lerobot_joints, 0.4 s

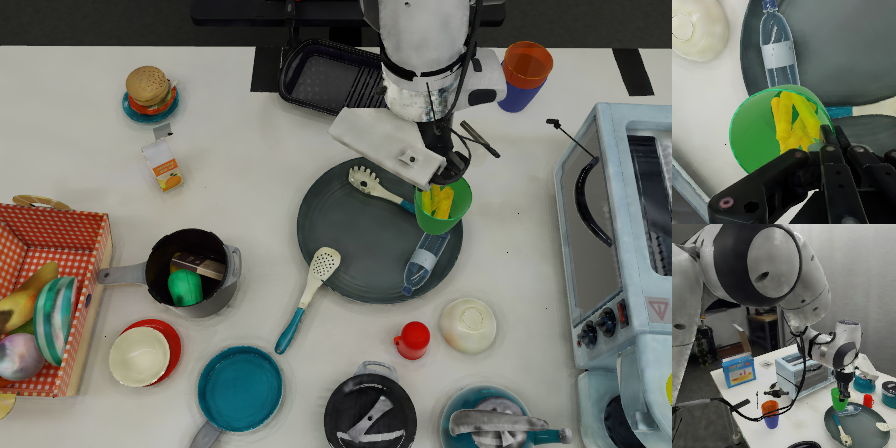R joints -12 26 20 -117 -3 148 -132, 616 94 135, 9 12 -99, -63 -76 -15, 4. Camera 1029 -25 826, -45 0 -89, 0 100 0
{"j1.pos": -12.1, "j2.pos": 25.7, "j3.pos": 19.6, "j4.pos": -117.1, "j5.pos": -3.4, "j6.pos": 148.2, "j7.pos": -132.3, "grip.pos": 4}

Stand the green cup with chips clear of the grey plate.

{"j1.pos": -1.9, "j2.pos": 19.1, "j3.pos": 19.5, "j4.pos": -131.2, "j5.pos": -8.0, "j6.pos": 159.2, "j7.pos": -116.5, "grip.pos": 0}
